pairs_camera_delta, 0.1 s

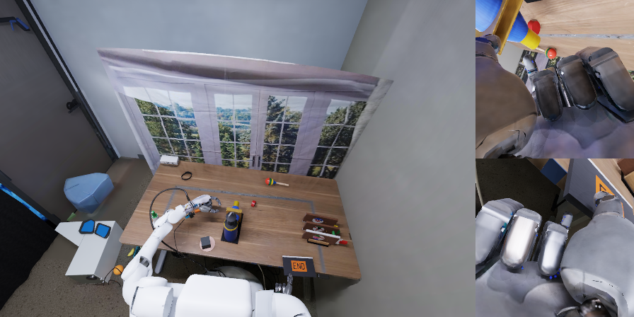R 290 669 1143, 22 -70 68, 4 -69 -72, 37, tips -48 -145 227, -43 -191 227, -17 -148 123, 4 -150 118, 19 -160 112. L -122 311 1268, 73 57 38, 19 -70 69, 34, tips -70 138 224, -70 182 224, -34 144 124, -13 145 122, 3 152 113. Camera 1280, 4 -69 -72

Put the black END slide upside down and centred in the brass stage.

R: position x=+4 y=-14 z=+11 rotation rx=+0.1 ry=-0.1 rz=-0.3 grip=-1 thumb thumb_x=+0 thumb_y=-1 thumb_z=+0 index index_x=+0 index_y=+0 index_z=+0 little little_x=+0 little_y=+0 little_z=+0 | L: position x=+0 y=+0 z=+0 rotation rx=-0.1 ry=+0.1 rz=+0.1 grip=+2 thumb thumb_x=+0 thumb_y=+0 thumb_z=+0 index index_x=+0 index_y=-1 index_z=+0 middle middle_x=+0 middle_y=+0 middle_z=+0
